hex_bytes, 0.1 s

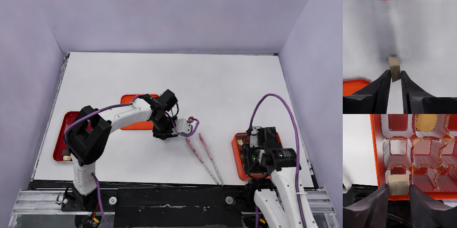R 297 877 295, -2 93 37, 100 -1 6, 27. L -29 914 441, 36 93 -5, -15 0 -99, 14. Camera 951, 0 86 52, 100 0 0

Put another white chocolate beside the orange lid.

7EA7E8833803802817CF67F87FD817800800800FFF
